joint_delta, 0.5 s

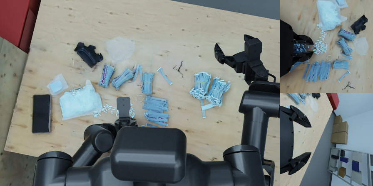R joints 10 -15 -16 -118 0 46 33, 482 -335 224, 79 22 -57, 27 -96 1, 105. L joints 15 21 -35 -113 66 45 66, 198 71 41, 26 0 -97, 1 -100 0, 29. Camera 87 19 1496, 16 -1 -99, -4 -100 0

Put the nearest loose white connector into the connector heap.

L491500497513497501490482
